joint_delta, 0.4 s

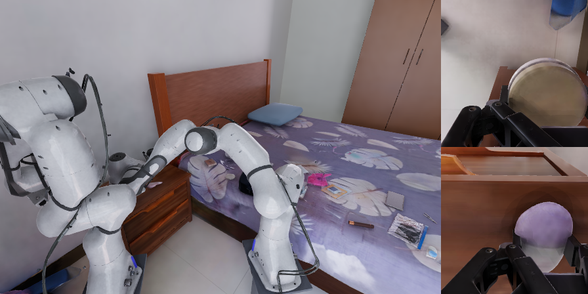R joints 43 57 24 -80 -36 143 37, 374 378 17, 15 19 -97, -70 71 3, 50. L joints 18 -12 27 -162 10 151 79, 269 552 103, 0 -1 -100, 70 72 -1, 76. Camera -535 -9 794, 88 -14 -45, -16 -99 0

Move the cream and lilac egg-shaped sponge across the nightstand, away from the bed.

R517518486533492493503460 L504499502498508505507459
